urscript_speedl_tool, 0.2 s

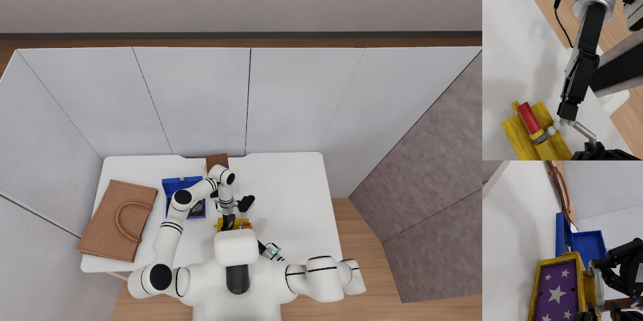R 33 1285 346, -69 23 69, -2 -95 30, 23. L -29 1281 346, 5 91 -41, -48 -34 -81, 8. Camera 1395, 2 87 49, 100 -2 0

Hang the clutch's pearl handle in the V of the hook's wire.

speedl(in_tool([0.005, 0.000, 0.034, 0.00, 0.00, 0.00]), a=5) # right
rq_move(157) # right
speedl(in_tool([0.000, 0.000, 0.000, 0.00, 0.00, 0.00]), a=5) # left
rq_move(255) # left
